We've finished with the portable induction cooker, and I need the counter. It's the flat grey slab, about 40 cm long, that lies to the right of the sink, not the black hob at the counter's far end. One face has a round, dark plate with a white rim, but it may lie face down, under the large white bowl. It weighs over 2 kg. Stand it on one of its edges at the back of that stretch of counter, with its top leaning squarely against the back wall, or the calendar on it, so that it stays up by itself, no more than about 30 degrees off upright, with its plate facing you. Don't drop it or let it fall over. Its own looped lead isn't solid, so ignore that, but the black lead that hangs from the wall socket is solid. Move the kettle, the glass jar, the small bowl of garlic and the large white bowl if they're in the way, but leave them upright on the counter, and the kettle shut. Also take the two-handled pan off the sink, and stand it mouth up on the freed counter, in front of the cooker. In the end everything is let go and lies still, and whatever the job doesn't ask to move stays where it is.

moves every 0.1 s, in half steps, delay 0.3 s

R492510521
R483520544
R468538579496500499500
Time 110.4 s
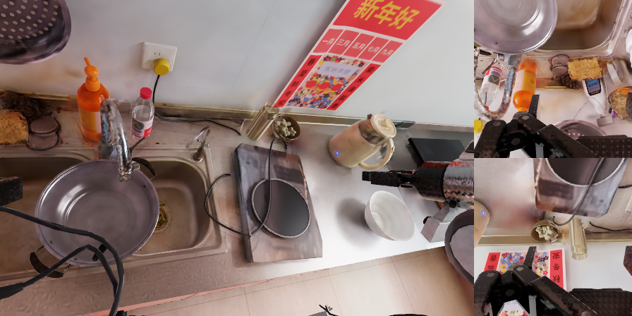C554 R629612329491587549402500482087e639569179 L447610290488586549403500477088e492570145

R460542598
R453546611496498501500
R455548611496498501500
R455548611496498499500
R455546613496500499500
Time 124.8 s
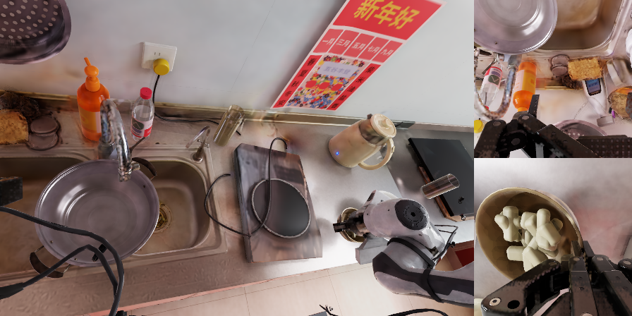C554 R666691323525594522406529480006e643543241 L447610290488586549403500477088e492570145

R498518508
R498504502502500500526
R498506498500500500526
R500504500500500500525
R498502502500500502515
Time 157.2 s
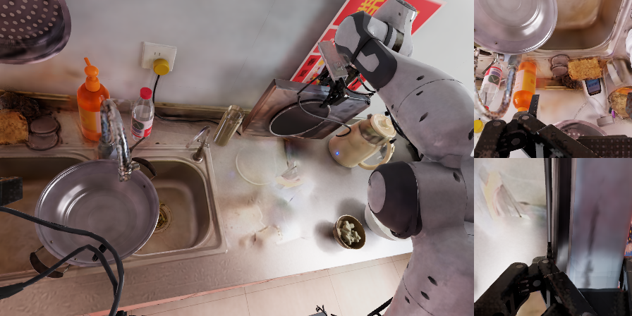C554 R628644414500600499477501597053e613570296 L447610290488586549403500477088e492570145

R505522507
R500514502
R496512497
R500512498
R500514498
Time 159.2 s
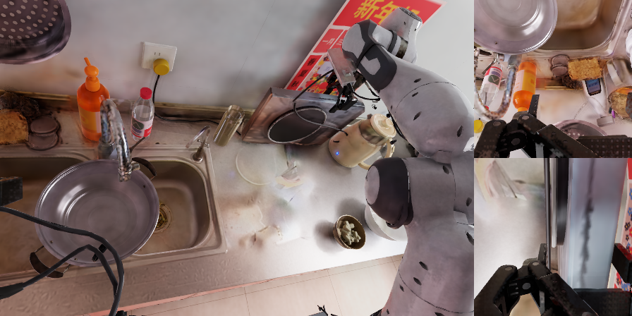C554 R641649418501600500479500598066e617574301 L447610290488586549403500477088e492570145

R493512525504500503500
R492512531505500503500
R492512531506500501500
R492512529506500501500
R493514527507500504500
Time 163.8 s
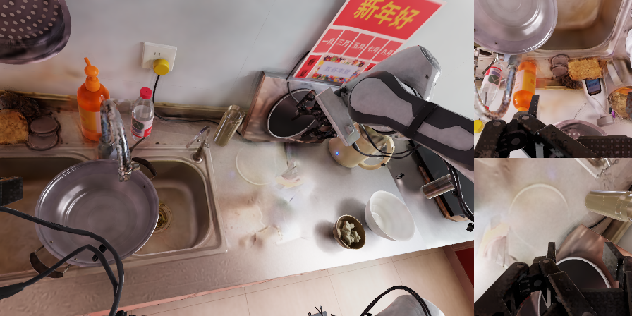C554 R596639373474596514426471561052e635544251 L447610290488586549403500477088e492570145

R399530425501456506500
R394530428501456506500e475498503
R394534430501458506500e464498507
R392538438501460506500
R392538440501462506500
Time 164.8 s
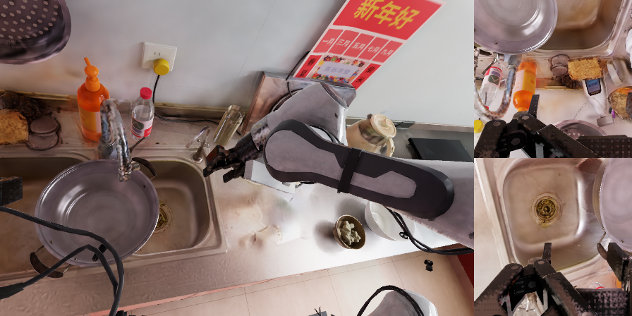C554 R540657331463593490408462488060e625544251 L447610290488586549403500477088e492570145

R425570485
R444556493
R458536494
R482510500
R496502501
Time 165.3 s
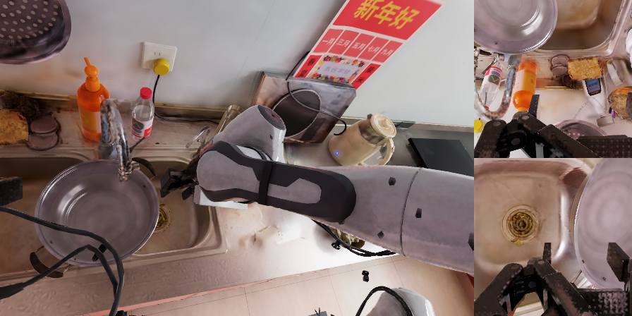C554 R519675324464592487410462481060e606549256 L447610290488586549403500477088e492570145

hold
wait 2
R494514499
R488530498
R482548496
R478552498
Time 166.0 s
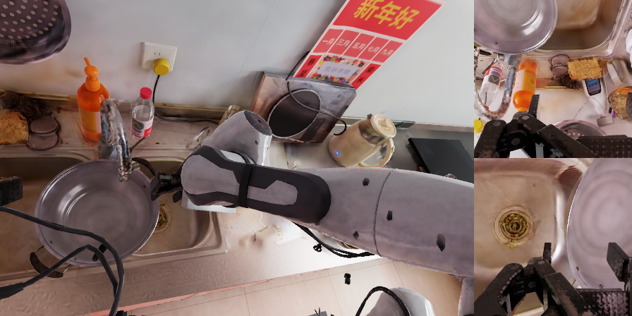C554 R515678323463592487410461481060e600551257 L447610290488586549403500477088e492570145

R478546498
R480540498
R484530499
R488524500
R492512500502500500460
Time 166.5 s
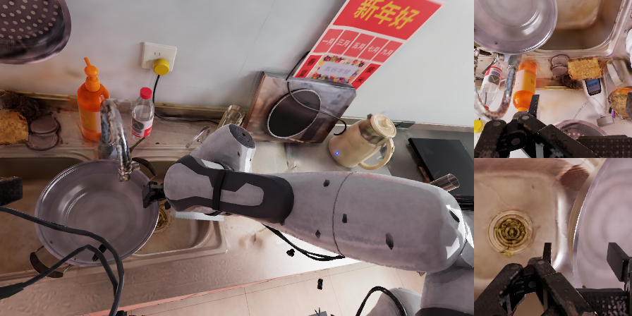C554 R511690321464592487410462481060e592556260 L447610290488586549403500477088e492570145

R496506501500500500460
R498502500500500500460
R498502500500500500460
R498502502500500500464
R498502502500500500474
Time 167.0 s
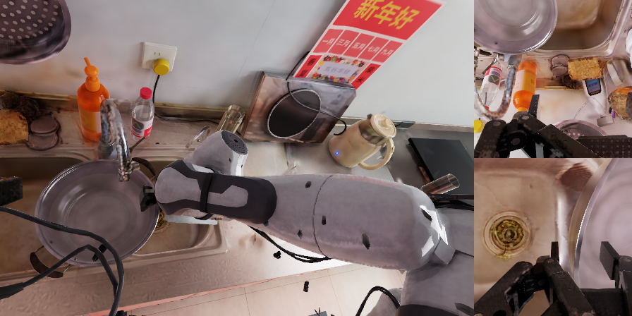C554 R509694321463592487410462481041e589558261 L447610290488586549403500477088e492570145

R498502502500500500485
R498502502500500500488
R498502500500500500488
R500500500500500500488
R505482497
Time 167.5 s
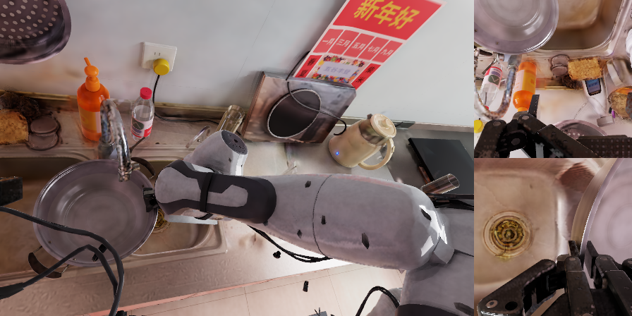C554 R509694321463592487410462481012e590557261 L447610290488586549403500477088e492570145

R512462492
R514448491
R514446491
R505470495
R503488496
R498496500
R498492502
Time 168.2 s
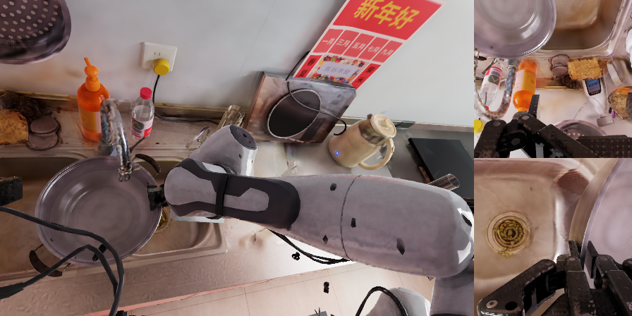C554 R512686320464592487410462481012e595554259 L447610290488586549403500477088e492570145

R498490502
R498490502
R498492500
hold
hold
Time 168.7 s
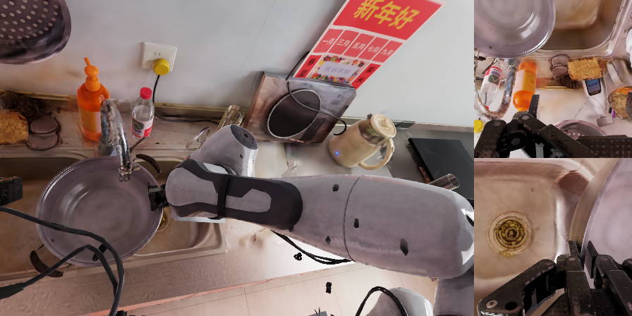C554 R512686320464592487410462481012e595554258 L447610290488586549403500477088e492570145

hold
R524494495
R549488491499498504490
R582480488499498506490
R596476489499498506490
R600478487499496506490
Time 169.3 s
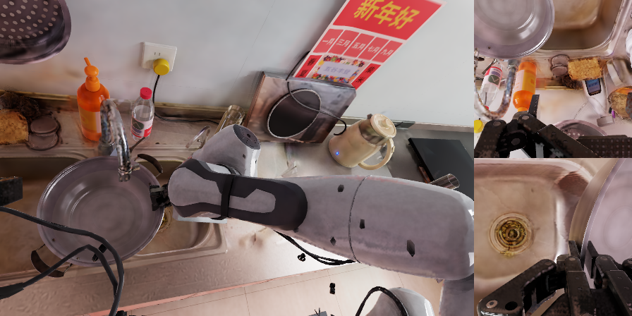C554 R514685319463592487410461481012e598552257 L447610290488586549403500477088e492570145

R598480487499496506490
R604482498
R611484506
R619486516
R624488525500500502490
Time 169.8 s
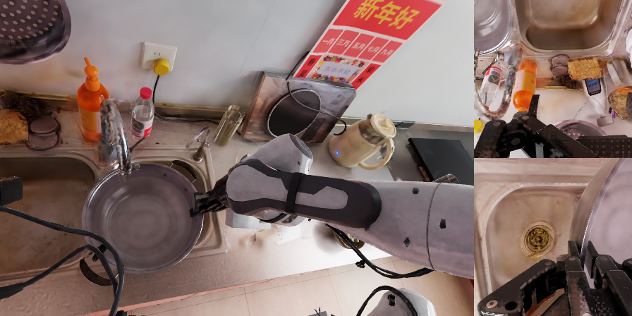C554 R540679316459590485412457479012e617545253 L447611290488586549403500477088e492570145

R626492533
R624492533500502502490
R622494535
R621494536500502500490
R620498542
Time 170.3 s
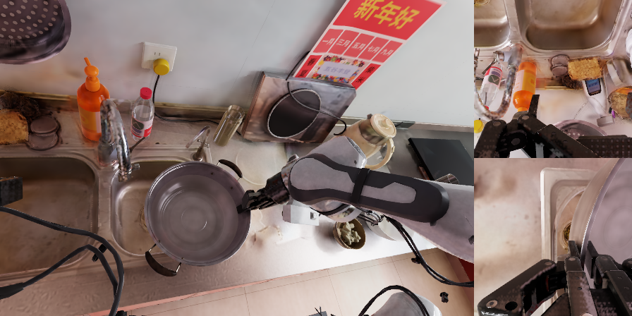C554 R572677322458590486412456480012e635543248 L447611290488586549403500477088e492570145

R617498546500502500490
R616504550500504500490
R618506552500504500490
R616506554498504500490
R613506557498504502490
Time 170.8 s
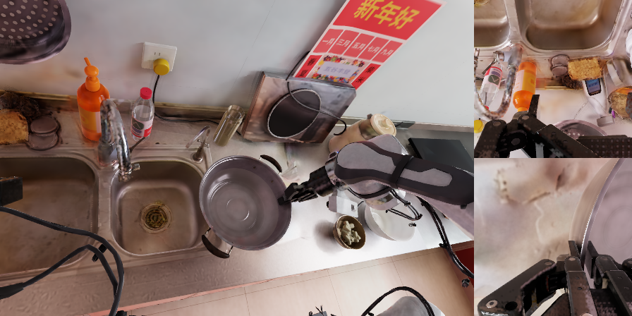C554 R605676333458590488412456483012e640544248 L447611290488586549403500477088e492570145

R612506561500506502490
R612508561
R610508561500504502490
R610508561498506502490e494542593
R610510561500506502490e513546586
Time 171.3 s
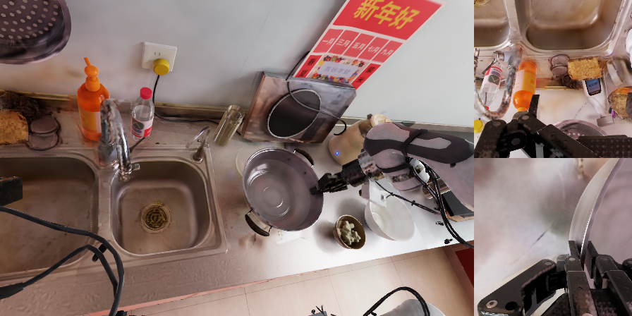C554 R637678347458590490411457488012e633547264 L447611290488586549403500477088e492570145

R609508556499506504490
R575528542
R543550531
R512560513
R503550507
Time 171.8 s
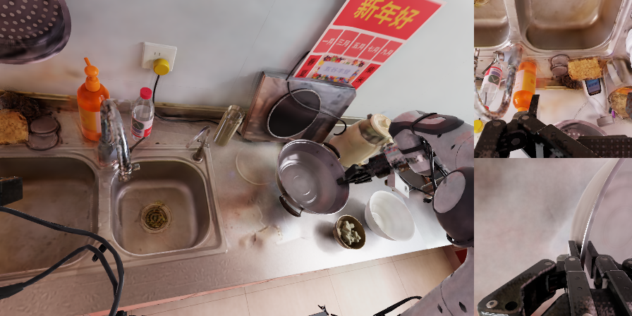C554 R666681362457590492410456494012e631558285 L447611290488586549403500477088e492570145

R498530502
R500518500
R500510500502502500533
R500506500502502500533
R498506498500500502532
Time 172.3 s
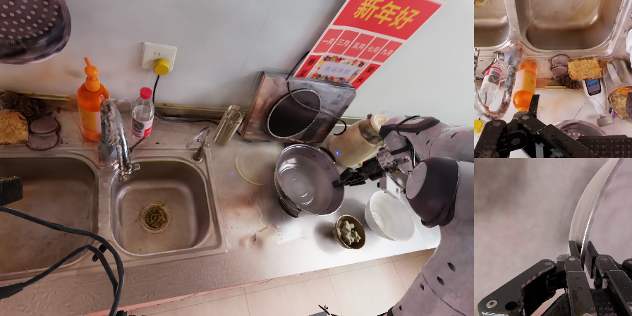C554 R670692364457590491410456494012e632566295 L447611290488586549403500477088e492570145

R500506498500498500522
R502508498500498500513
R502510498
R503510496
R502508498
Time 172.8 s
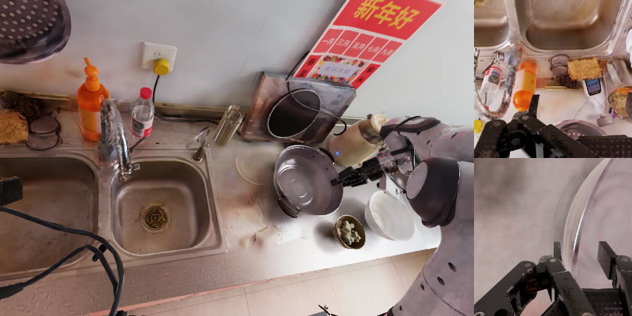C554 R669692365456590493411456494043e632566295 L447611290488586549403500477088e492570145

hold
hold
hold
hold
R508482502
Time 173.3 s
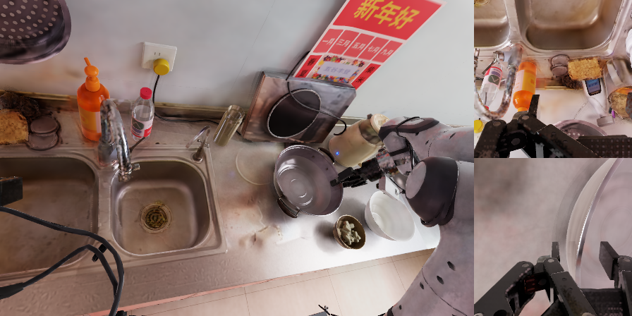C554 R670693365456590492411456493045e632566295 L447611290488586549403500477088e492570145

R518462504
R529430500498500500540
R534414495498500500540
R530406482498500500540
R522408470498500502530
R516414462498500500520
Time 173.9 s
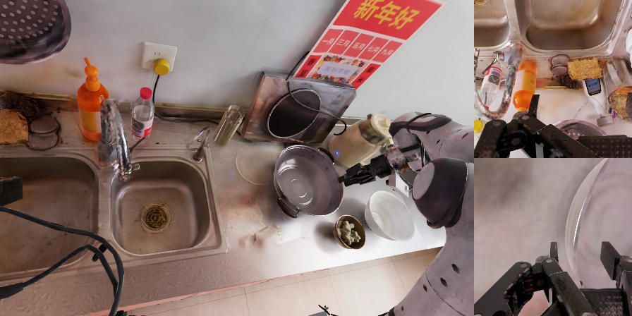C554 R674684365457590493410456493053e634563292 L447611290488586549403500477088e492570145

R512420462498500500510
R506442469
R507460477e514480462
R502486488e510490480
R499496496
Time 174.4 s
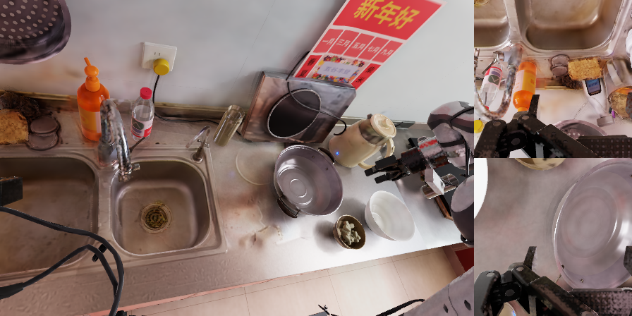C554 R680660358456589492411456493088e637554280 L447611290488586549403500477088e492570145

hold
hold
hold
hold
hold
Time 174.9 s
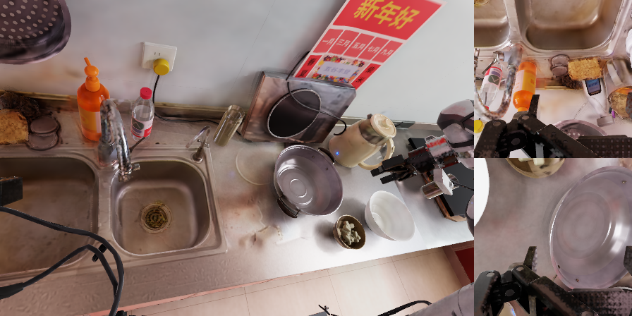C554 R681658357456589492411456493088e638552276 L447611290488586549403500477088e492570145

hold
hold
hold
hold
hold
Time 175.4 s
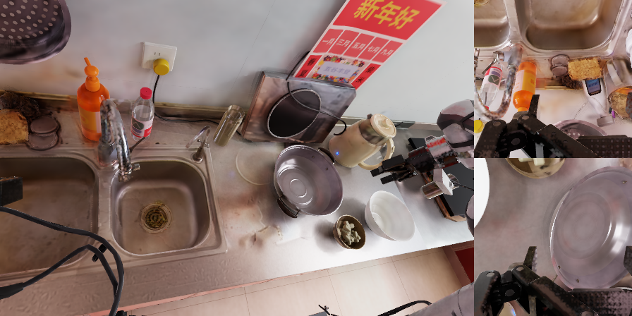C554 R681658356456590492411456494088e638552276 L447611290488586549403500477088e492570145

hold
hold
hold
hold
hold
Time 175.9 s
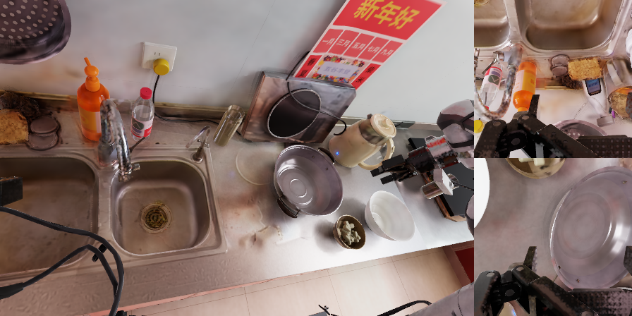C554 R681658356456590492411456494088e638552276 L447611290488586549403500477088e492570145

done
